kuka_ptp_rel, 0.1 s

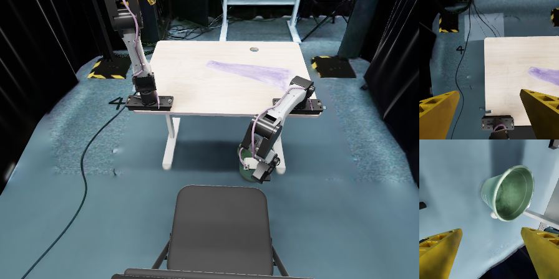R joints 145 182 60 9 16 58, -66 -209 303, 47 1 -88, 88 0 47, 94. L joints 13 78 99 -83 7 11, 282 357 954, 47 -1 -88, 1 -100 1, 94. Camera -835 -10 1383, 66 5 -75, 6 -100 -2

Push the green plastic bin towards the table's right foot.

R: PTP_REL {A1 -0.31, A2 0.39, A3 0.68, A4 -0.17, A5 0.18, A6 -0.14}
R: GRIP(94.0)
